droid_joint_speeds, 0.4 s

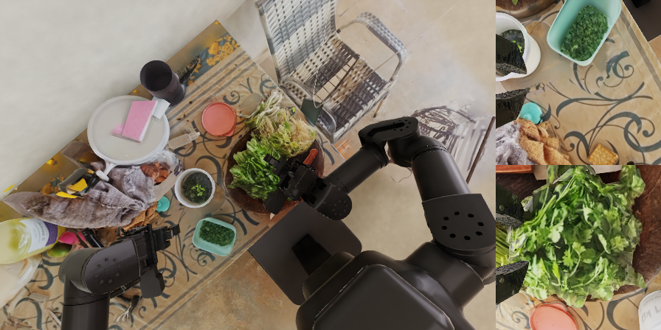R joints -38 -41 86 -130 80 70 96, 339 -128 142, 34 -5 -94, 90 29 31, 42. L joints -101 56 -106 -94 -52 -78 -34, 400 288 221, 0 -1 -100, 50 87 -1, 21. Camera 351 -11 1027, 5 -4 -100, -66 -75 0

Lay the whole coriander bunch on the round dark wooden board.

[0.07, 0.02, -0.01, 0.08, -0.09, -0.01, -0.18, 0.24, 0.00, 0.00, 0.00, 0.00, 0.00, 0.00, 0.00, 0.77]
